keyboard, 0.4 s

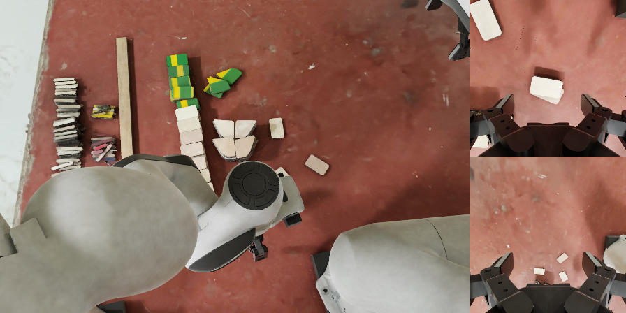R 323 609 401, 1 100 -2, 23 -2 -97, 85. L 24 916 147, -1 100 -1, 34 -1 -94, 85. Camera 966, 0 95 31, 100 0 0

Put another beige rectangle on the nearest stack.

L> d3 f9 s3 e7
